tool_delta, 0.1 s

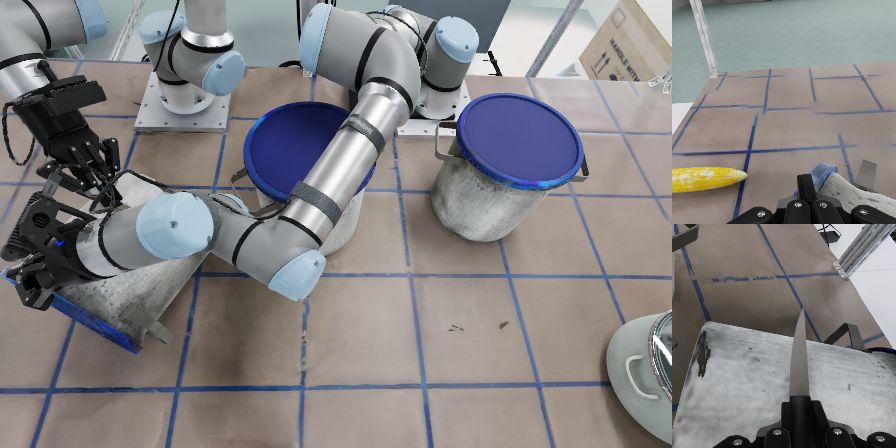R -354 539 347, 43 72 -54, -38 -40 -83, 17. L -432 526 199, -89 45 -5, -3 5 100, 0. Camera 795, 5 87 49, 100 -6 0

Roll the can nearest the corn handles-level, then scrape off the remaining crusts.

R495498499500501501483 L496501505500499499499
